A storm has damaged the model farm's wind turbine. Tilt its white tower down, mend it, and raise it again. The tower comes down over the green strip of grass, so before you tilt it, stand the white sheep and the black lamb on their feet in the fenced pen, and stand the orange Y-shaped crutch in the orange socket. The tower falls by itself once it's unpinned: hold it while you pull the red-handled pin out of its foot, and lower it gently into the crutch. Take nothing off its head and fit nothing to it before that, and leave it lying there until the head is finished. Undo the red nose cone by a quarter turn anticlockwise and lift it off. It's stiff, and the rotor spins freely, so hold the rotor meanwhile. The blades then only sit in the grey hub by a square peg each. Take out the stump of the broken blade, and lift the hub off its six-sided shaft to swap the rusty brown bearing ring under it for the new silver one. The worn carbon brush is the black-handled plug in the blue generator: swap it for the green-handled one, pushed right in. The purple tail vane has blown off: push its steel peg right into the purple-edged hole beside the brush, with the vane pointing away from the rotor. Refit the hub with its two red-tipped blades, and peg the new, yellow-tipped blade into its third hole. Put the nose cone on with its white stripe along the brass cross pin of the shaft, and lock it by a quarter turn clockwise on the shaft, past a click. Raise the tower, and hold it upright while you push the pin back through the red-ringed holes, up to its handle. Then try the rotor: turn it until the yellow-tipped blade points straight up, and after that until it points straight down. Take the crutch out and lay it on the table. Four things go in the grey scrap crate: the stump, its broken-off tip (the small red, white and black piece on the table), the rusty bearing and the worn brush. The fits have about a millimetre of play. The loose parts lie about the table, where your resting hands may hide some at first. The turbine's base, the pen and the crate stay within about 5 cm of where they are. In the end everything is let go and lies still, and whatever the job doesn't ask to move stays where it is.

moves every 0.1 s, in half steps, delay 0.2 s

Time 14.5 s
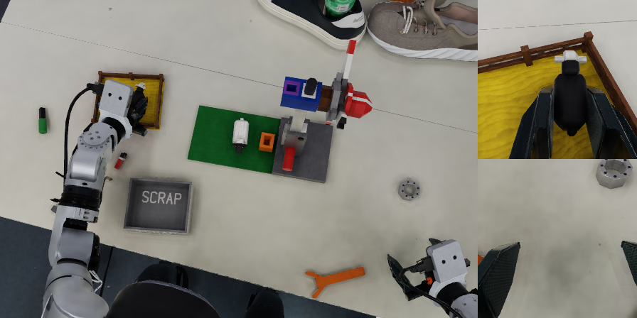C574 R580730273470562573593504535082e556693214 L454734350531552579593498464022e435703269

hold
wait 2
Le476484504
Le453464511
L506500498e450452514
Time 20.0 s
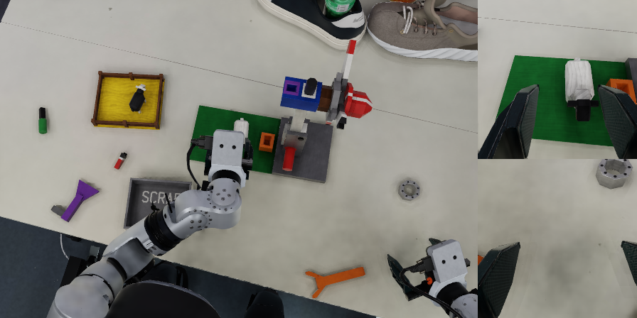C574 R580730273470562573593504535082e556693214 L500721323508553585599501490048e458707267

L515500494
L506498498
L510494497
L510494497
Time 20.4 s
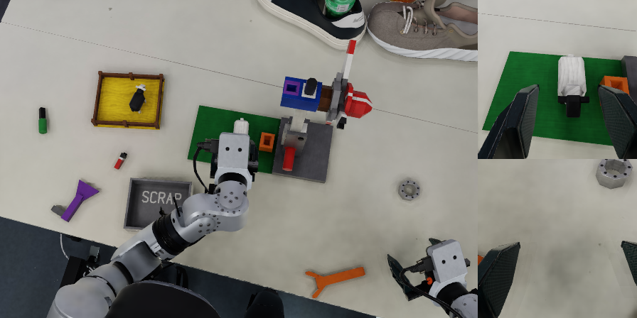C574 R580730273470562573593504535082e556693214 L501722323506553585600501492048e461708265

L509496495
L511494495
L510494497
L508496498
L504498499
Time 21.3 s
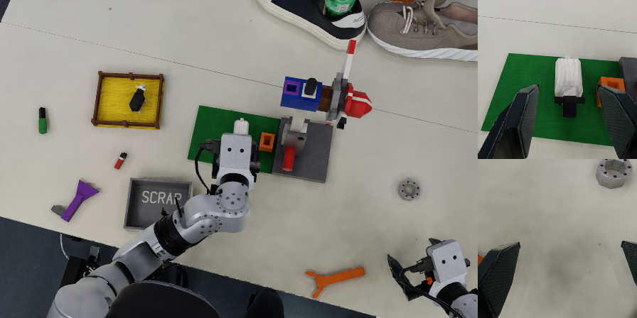C574 R580730273470562573593504535082e556693214 L502722322506552585600501492048e461707265

L508532529
L506540538
L502540537502500499500
L501536533
L498532532
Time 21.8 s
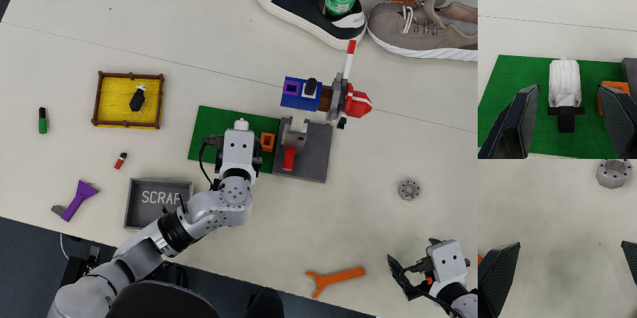C574 R580730273470562573593504535082e556693214 L504727326508551586600501490048e461707266

L498520521
L499508511
hold
hold
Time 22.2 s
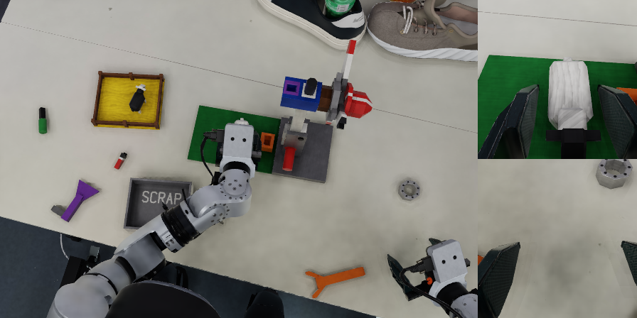C574 R580730273470562573593504535082e556693214 L504732331508551586599501490048e462706267

L499498502502500499469
L499498502502500499469
L499498502500500500482
L498500501500498500490
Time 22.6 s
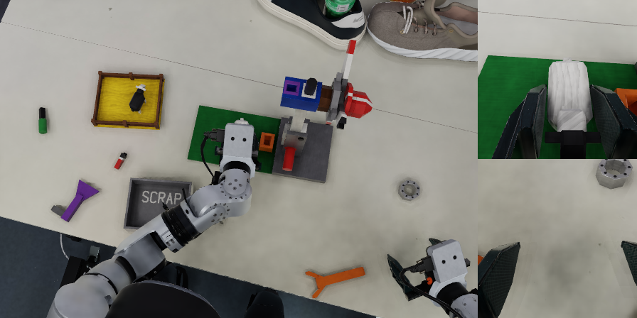C574 R580730273470562573593504535082e556693214 L504732331508551586599501490032e462706267

L498500501500498500490
L498500501500500500490
L500490500
L500480500
L500464500
L500452500
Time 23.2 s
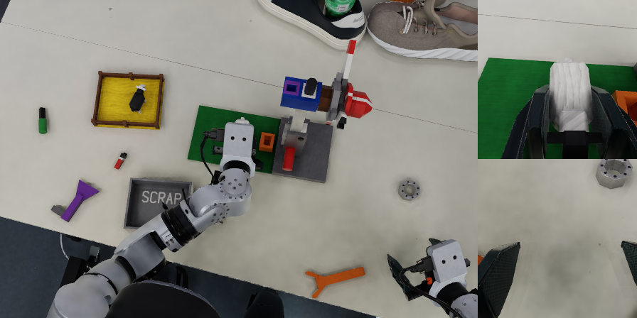C574 R580730273470562573593504535082e556693214 L504731331508550586599502489028e462705268

L501466498
L499486498
hold
hold
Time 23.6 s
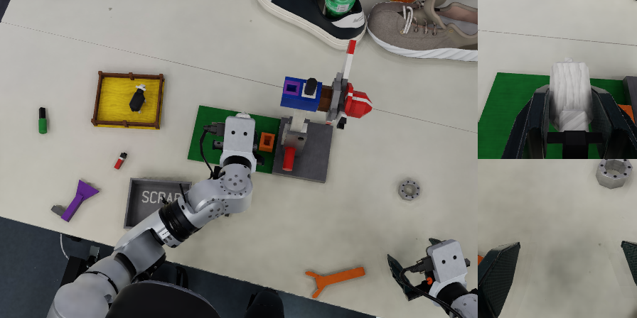C574 R580730273470562573593504535082e556693214 L504724331508549587599502489028e462704269

hold
hold
L473490507
L446482515
L454484513
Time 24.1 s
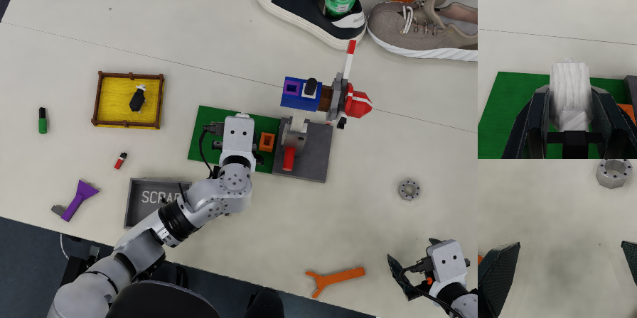C574 R580730273470562573593504535082e556693214 L503724331508550586599501489028e461704269

L453484511
L444484515
L434482518
L434482518498504499490
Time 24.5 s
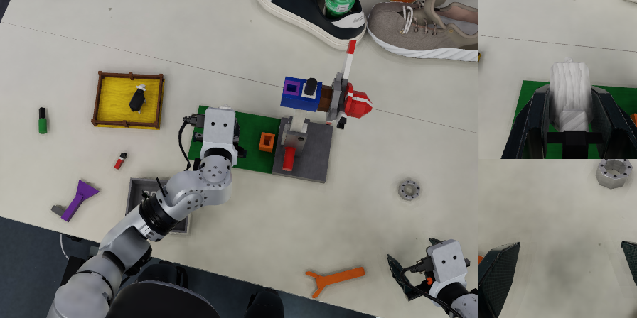C574 R580730273470562573593504535082e556693214 L494720334508550586599502490028e455704271

L432482518497504497490
L429482519
L429484519497504497490
L425486522
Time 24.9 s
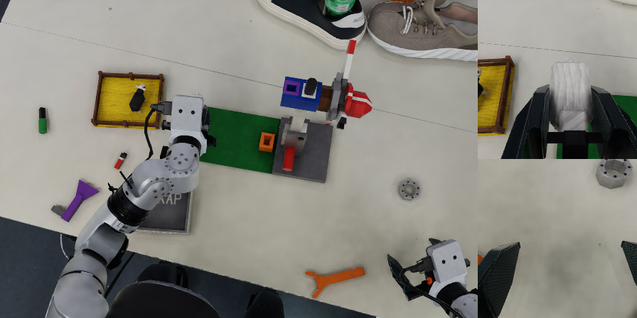C574 R580730273470562573593504535082e556693214 L481717338508550586599502489028e445703272

L425488522
L426490524499502496490
L422492525
L418496526499500498490
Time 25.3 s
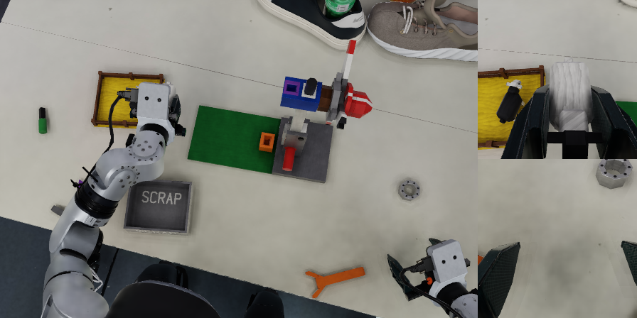C574 R580730273470562573593504535082e556693214 L468714342510550586599502487028e436700273

L419502528499502496490
L415506531
L413508532502500499490
L422526532
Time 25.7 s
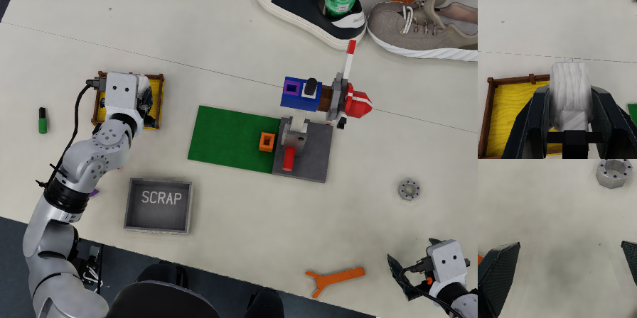C574 R580730273470562573593504535082e556693214 L456714346514551585599501484028e428696271

L432542531502500499490
L441548526
L453532517
L470528510
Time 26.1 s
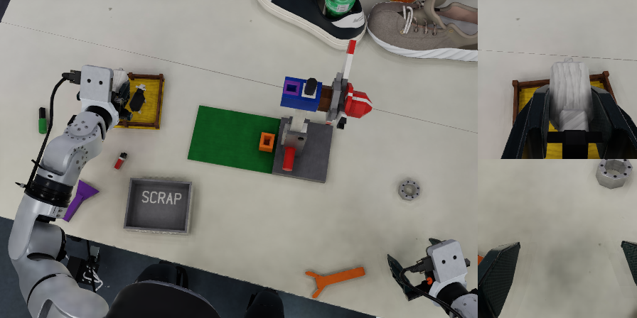C574 R580730273470562573593504535082e556693214 L445719351516551585598499482028e424694271

L481528505
L485530504
L484528502
L484522502
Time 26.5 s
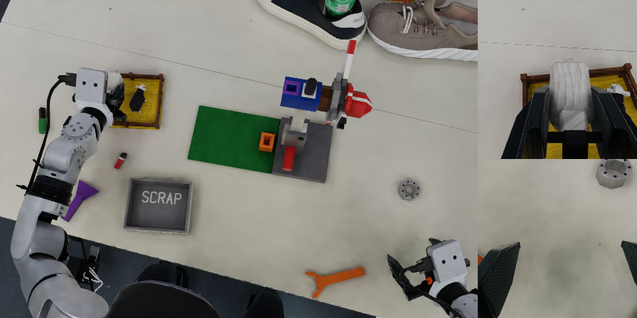C574 R580730273470562573593504535082e556693214 L442725353516551585598499482028e425694271

L484520500
L485518500
L486518502
L486518502
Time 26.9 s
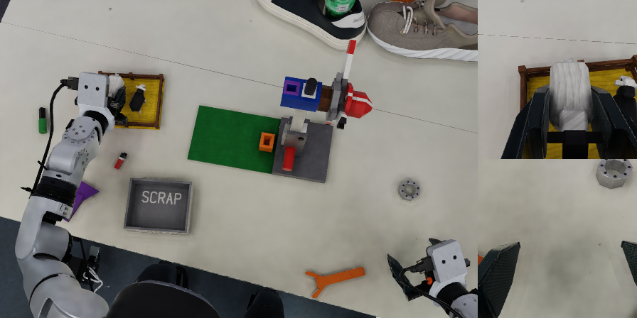C574 R580730273470562573593504535082e556693214 L442729353516550585598499482028e426696270

L485516500
L488504501
L488502501
L488502501
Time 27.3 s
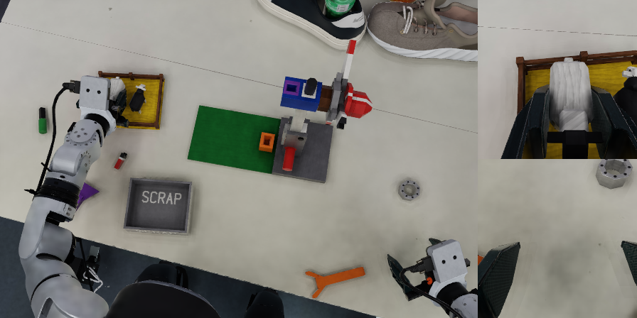C574 R580730273470562573593504535082e556693214 L442732353516550585598499482028e427697270

L488502501
L490500501
L490500501
L490500501
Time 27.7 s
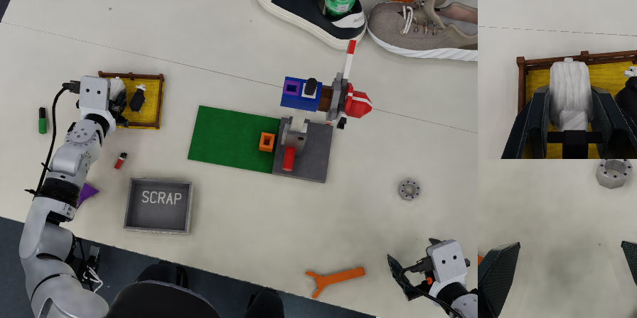C574 R580730273470562573593504535082e556693214 L442732353516550585598499482028e427697270

L492500500
L494500500
L494500500
L496500499
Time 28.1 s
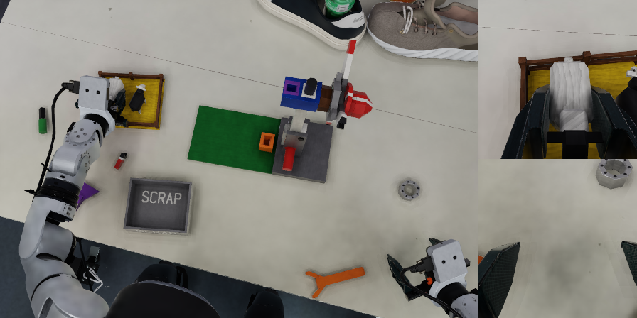C574 R580730273470562573593504535082e556693214 L441732353515550585598500482028e427697270

hold
hold
hold
hold
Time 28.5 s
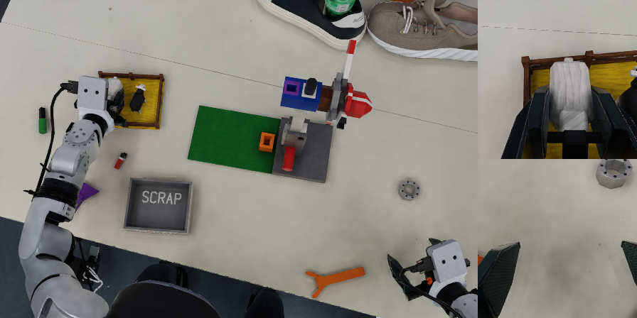C574 R580730273470562573593504535082e556693214 L441732353515550585599500483028e427697270

L500500500500502500519
L502500499500502500519
L502500499500500500513
hold
hold
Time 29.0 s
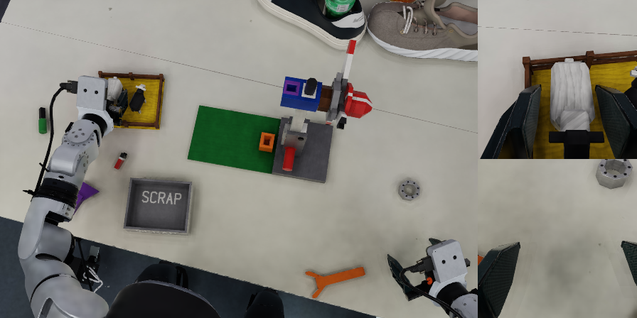C574 R580730273470562573593504535082e556693214 L440732353515550585598500483045e427697270

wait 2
L500492492
L498484484
L496466470
L495450460
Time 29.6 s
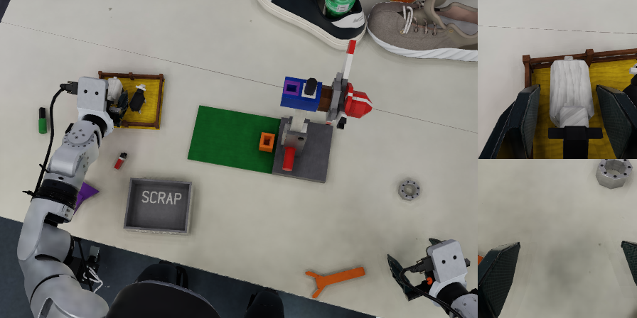C574 R580730273470562573593504535082e556693214 L440732352515551585598501482046e426697269

L499444449499504498492
L499444442497508497492
L499454434493514498500
L501462427491518496500
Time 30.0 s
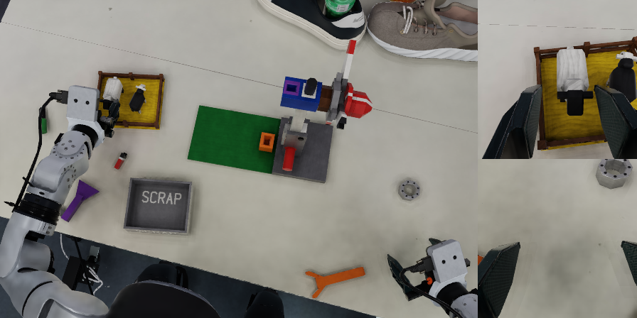C574 R580730273470562573593504535082e556693214 L438725344514552584598502482041e419695263

L503470435491516496500
L511482435491518498500
L514494430490520501500
L514502430490522501500
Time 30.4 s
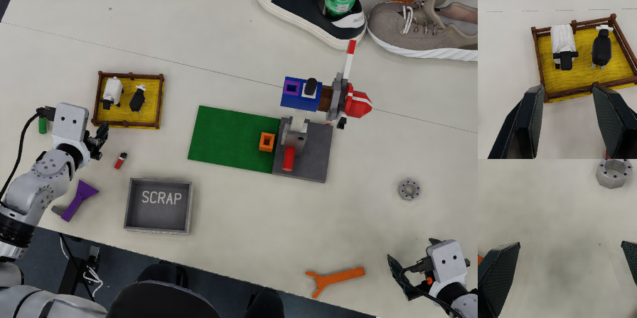C574 R580730273470562573593504535082e556693214 L437721331521558579596502473039e411690254

L510496454494516500500
L511500466496512499500
L511506470494510502500
L508514469492510502500
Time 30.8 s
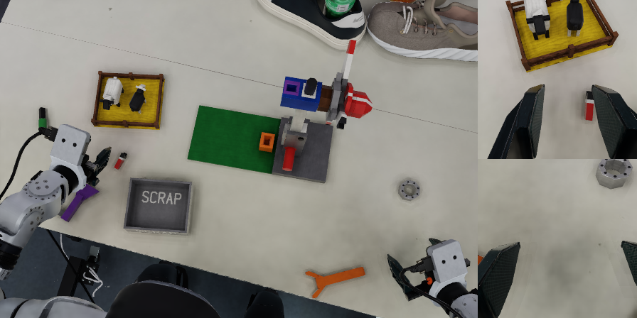C574 R580730273470562573593504535082e556693214 L439722320529563572592501462039e407686247

L503512474494508502500
L501510479496506501500
L498506484499504502500
L499504488499504502500
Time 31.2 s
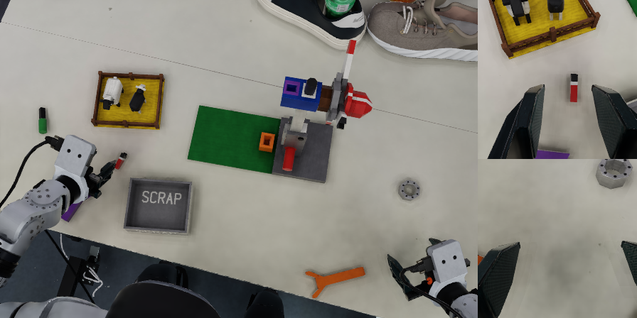C574 R580730273470562573593504535082e556693214 L441725314533566567590499456039e406685245

L499506488
L499506488498502501500
L499508488498502501500
L498504492
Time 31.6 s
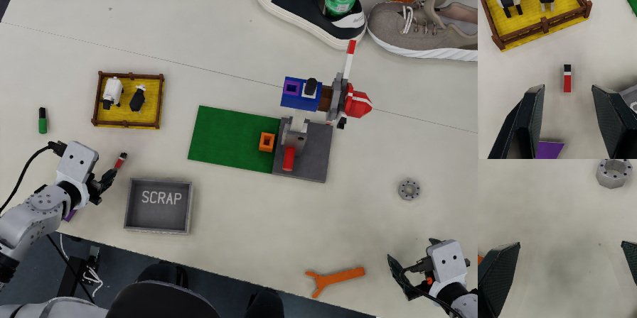C574 R580730273470562573593504535082e556693214 L442726311535568565588500453039e406685244

L495502497
L494502500
L494502500
L494500502
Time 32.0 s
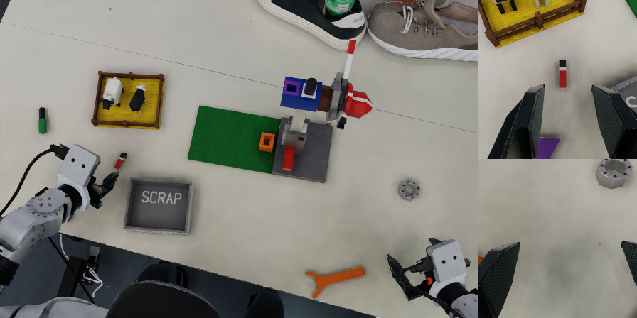C574 R580730273470562573593504535082e556693214 L442726310535568564588500452039e406685243

L494502500
L494502502
L496500501
hold
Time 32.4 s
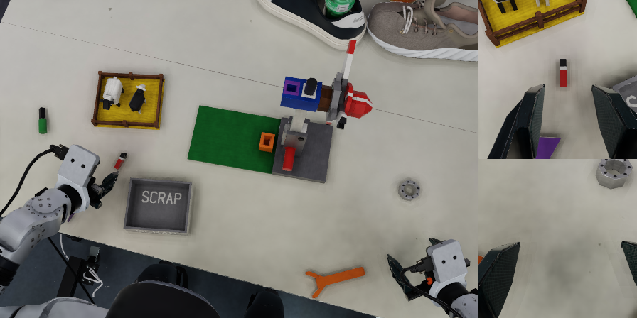C574 R580730273470562573593504535082e556693214 L442726310535568564588500452039e406685243

hold
hold
hold
L505520511
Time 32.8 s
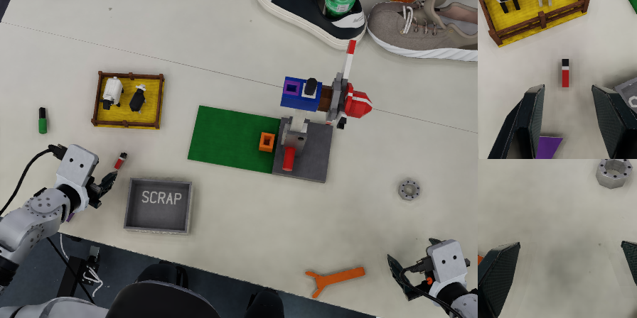C574 R580730273470562573593504535082e556693214 L441726310535568565588500453039e406685243

L510540522498502499500
L511554526
L510560520
L511554518
L510548516
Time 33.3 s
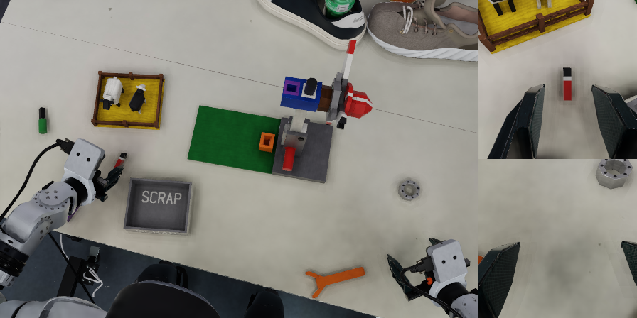C574 R580730273470562573593504535082e556693214 L444731315536567565588499452039e408689247

L506532507
L502516501
L502504499
L504504499
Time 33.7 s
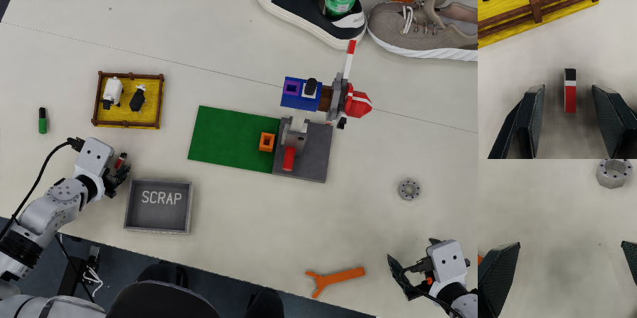C574 R580730273470562573593504535082e556693214 L445738317536568564588498453039e411693249

L502502499
L501504498498502501462
L501502498498502501462
L501502498498502501477
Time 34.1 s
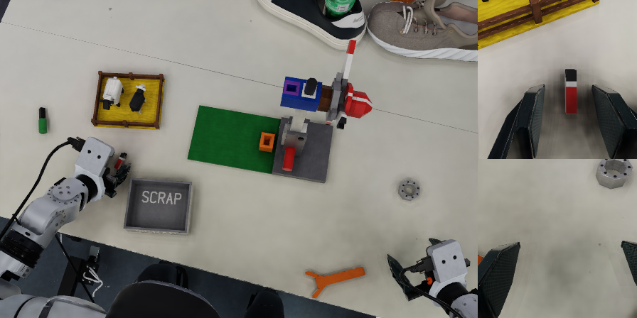C574 R580730273470562573593504535082e556693214 L445738317536568564588499452031e411693250

L501502498498500501494
L501502498500500500494
L499502498500500500494
L499492498
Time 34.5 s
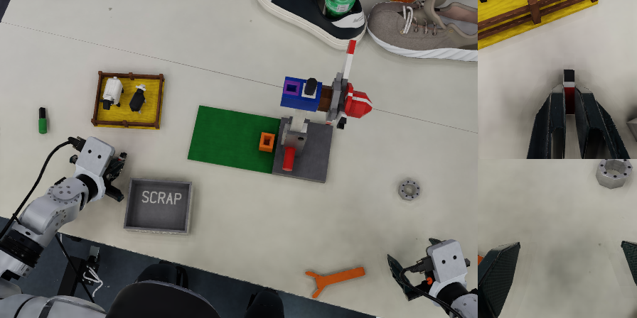C574 R580730273470562573593504535082e556693214 L445738317536568564588499452007e411693250

L499480498
L500462500
L502444506
L502456506
L501476504
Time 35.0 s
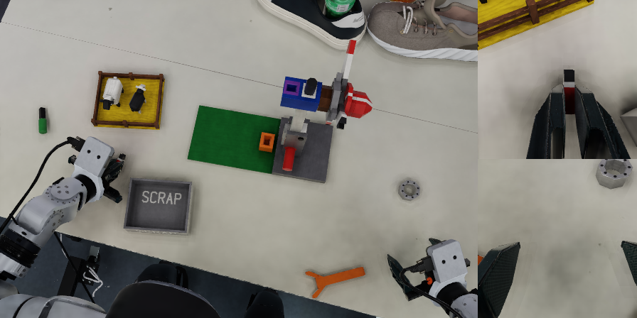C574 R580730273470562573593504535082e556693214 L445736316536570562587499451008e410691250

L502488506
L500488506
L500490506
L500492506
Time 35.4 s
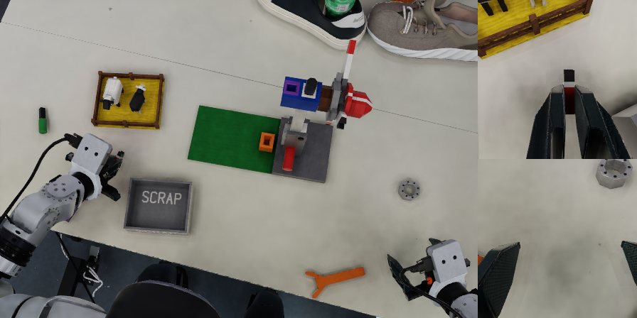C574 R580730273470562573593504535082e556693214 L445732316536569562587499451008e409690250

L499496504
L501496504
L501496502
hold
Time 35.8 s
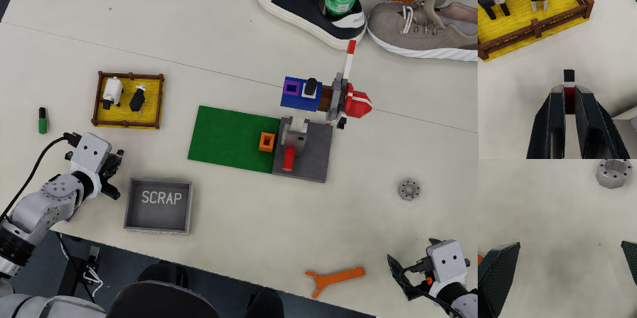C574 R580730273470562573593504535082e556693214 L445732317536569563587499451008e409690250

hold
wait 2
L527482491500516500493
L554462483501534498493
L571456472501546498493
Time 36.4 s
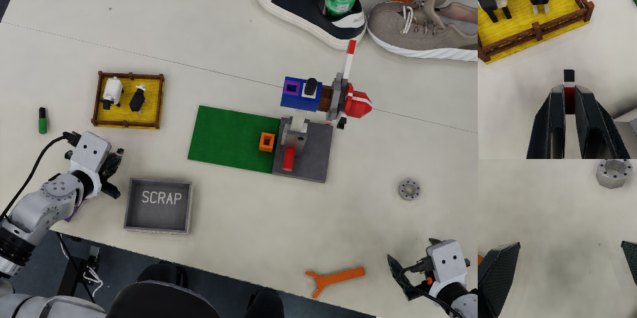C574 R580730273470562573593504535082e556693214 L446731317536568563587499451008e409689251

L574464466501548498493
L571480456500548500493
L566488453500548500493
L557500451499548502493
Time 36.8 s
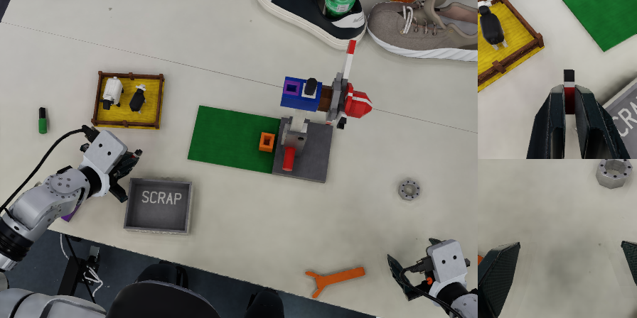C574 R580730273470562573593504535082e556693214 L457723313553566554572499431008e408685254

L553508450499548502493
L547522446499546504493
L541530445499544504493
L526526460499532504493
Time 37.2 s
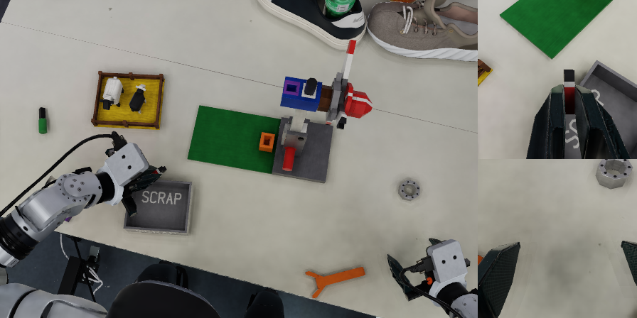C574 R580730273470562573593504535082e556693214 L468722305566566536549499413008e409684256

L516530475499520502493
L510534483499512502493
L509536487500510500493
L506532490501510502493
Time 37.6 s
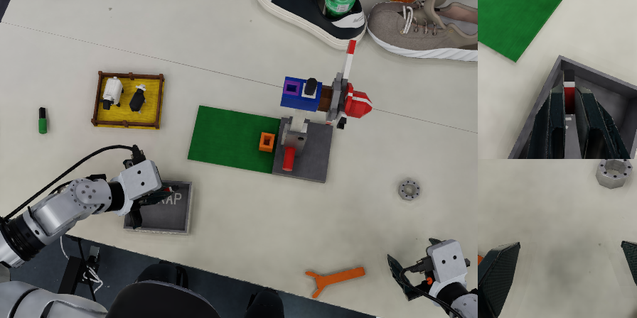C574 R580730273470562573593504535082e556693214 L473726298570567524533499406008e410685257

L504522493501506502493
L500522494
L501520498
L501522498
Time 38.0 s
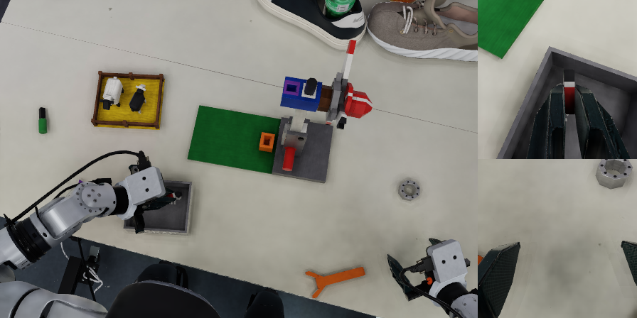C574 R580730273470562573593504535082e556693214 L473730297571568521529499404008e410687257

L501522498
L501522498
L501518496
L501512496
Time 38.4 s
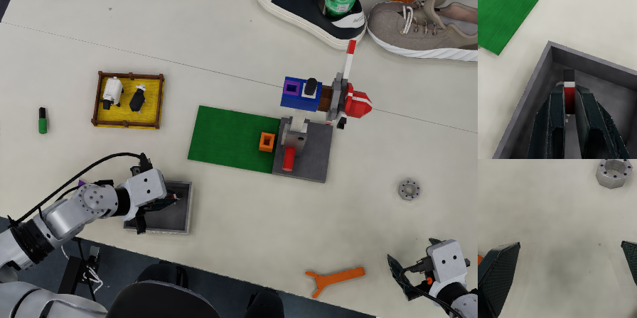C574 R580730273470562573593504535082e556693214 L473733297571568521529500404008e411688256

L501506496
L501506496
L503506495
L501506496
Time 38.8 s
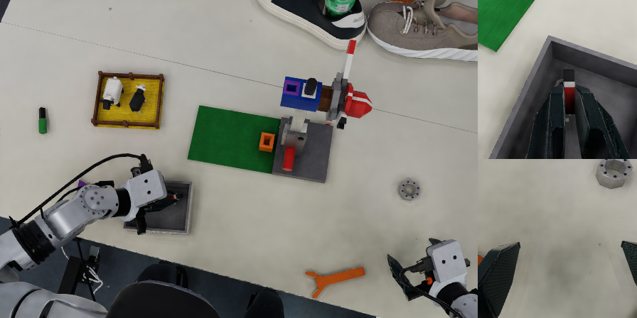C574 R580730273470562573593504535082e556693214 L473734297570568521529500404008e411689256

L501504498
hold
hold
hold
